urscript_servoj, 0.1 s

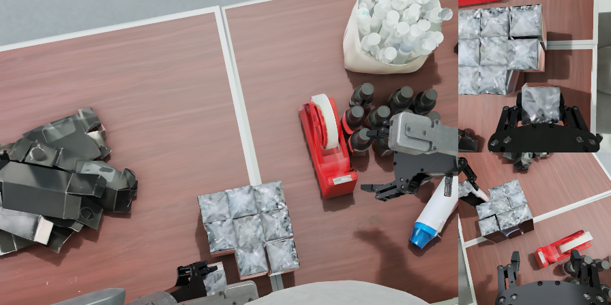R joints 33 88 -67 -119 45 9 31, 305 -197 245, 23 67 -71, 95 -32 1, 68. L joints -41 58 103 -128 -20 39 -1, 183 59 121, 18 -49 -85, -98 -3 -19, 42. Camera 138 40 1253, 21 -4 -98, -18 -98 0
servoj([0.5685, 1.5413, -1.1764, -2.0688, 0.7786, 0.1516, 0.5420]) # right
rq_move(4) # right
servoj([-0.7188, 1.0146, 1.8050, -2.2363, -0.3543, 0.6807, -0.0229]) # left
rq_move(101) # left

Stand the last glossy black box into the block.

servoj([0.5723, 1.5462, -1.1725, -2.0607, 0.7913, 0.1559, 0.5528]) # right
rq_move(0) # right
servoj([-0.7249, 0.9918, 1.8130, -2.2176, -0.3394, 0.6756, -0.0413]) # left
rq_move(255) # left
